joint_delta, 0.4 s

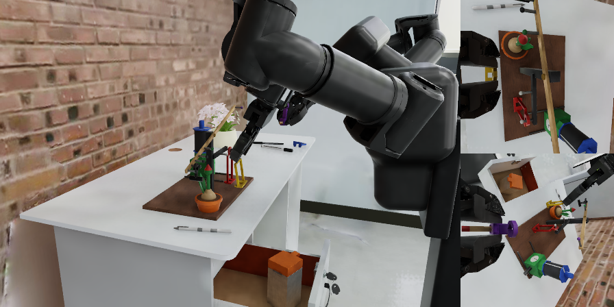R joints -50 -131 53 -137 -83 6 44, 320 -278 192, 40 68 -61, 86 -50 0, 18. L joints 55 138 74 -139 170 -8 74, 376 38 150, 46 -9 -88, -4 -100 8, 22. Camera 55 958 423, 34 -90 -27, -94 -35 0

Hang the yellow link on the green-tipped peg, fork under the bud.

R500500500500500500500482 L445419484507468582545478
